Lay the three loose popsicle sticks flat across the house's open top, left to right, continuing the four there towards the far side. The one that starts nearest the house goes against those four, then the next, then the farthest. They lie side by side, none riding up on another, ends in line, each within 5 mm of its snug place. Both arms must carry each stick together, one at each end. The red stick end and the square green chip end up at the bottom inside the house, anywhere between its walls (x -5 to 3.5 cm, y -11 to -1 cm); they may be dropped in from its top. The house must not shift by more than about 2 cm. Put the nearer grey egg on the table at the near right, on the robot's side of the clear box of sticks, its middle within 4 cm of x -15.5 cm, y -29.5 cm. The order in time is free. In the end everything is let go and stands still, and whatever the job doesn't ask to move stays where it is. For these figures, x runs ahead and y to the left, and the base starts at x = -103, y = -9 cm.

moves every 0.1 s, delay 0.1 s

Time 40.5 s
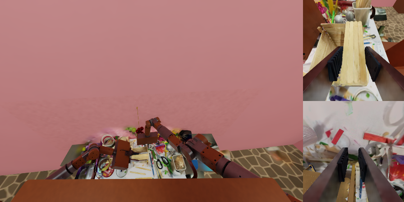C541 R490720348494600494598507517017e542618298 L477693317576565508510500400035e371649251 E500541

L500501496
L500500497
hold
hold
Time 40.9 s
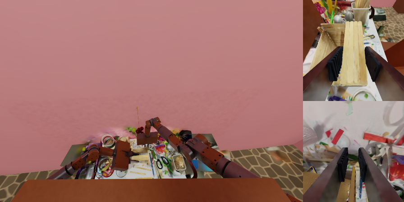C541 R490720348494600494598507517017e542618298 L477693316576565508510500400035e371649250 E500541

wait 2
R499500497499500499500
R498500495498501498500
R498500496
R498500497499501499500
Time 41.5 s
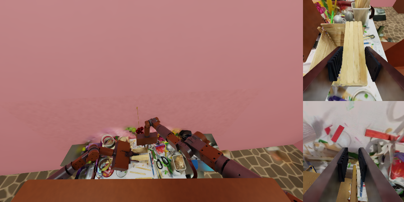C541 R489720347496600493598505516017e540615299 L477693316576565508510500400035e371649250 E500541

R499501496498501499500
R498499496498501499500
R499499498
R499500497499500499500
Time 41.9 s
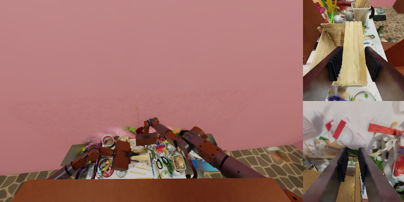C541 R488720345496599490599505514017e537609301 L477693316576565508510500400035e371649250 E500541

R499500496498501498500
R498500497e496508499
R498502498
R499502497
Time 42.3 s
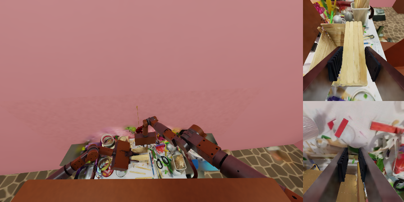C542 R490722346498599489599504513017e538612302 L480695317576564507509500400035e373653252 E500541

R500503496
R500503496e504512495
R500503497e500505499
R500502498
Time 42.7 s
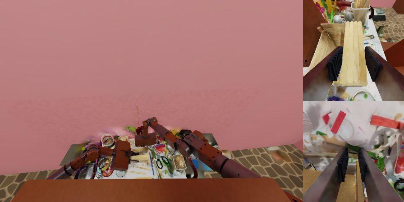C542 R491723344499599489599503514017e540617300 L480695317576565507509500400035e373653252 E500541

hold
hold
hold
R500502498499500500495e497492505
R501503497499500500495e499497502
